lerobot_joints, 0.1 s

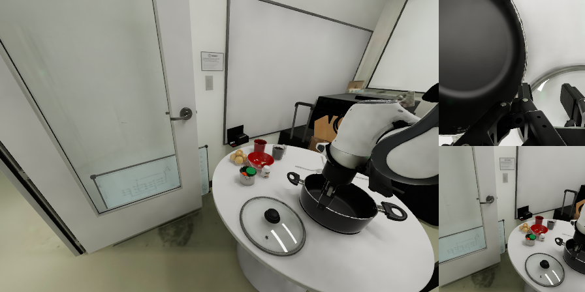R joints 23 41 -3 -127 14 170 -5, 492 157 130, 0 0 -100, -22 98 0, 39. Camera 410 657 537, 72 -51 -47, -57 -82 1
{"j1.pos": 22.6, "j2.pos": 41.3, "j3.pos": -3.1, "j4.pos": -127.2, "j5.pos": 14.4, "j6.pos": 169.7, "j7.pos": -5.4, "grip.pos": 43}

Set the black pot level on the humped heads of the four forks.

{"j1.pos": 19.2, "j2.pos": 34.8, "j3.pos": -1.5, "j4.pos": -135.3, "j5.pos": 12.5, "j6.pos": 171.0, "j7.pos": -11.6, "grip.pos": 45}
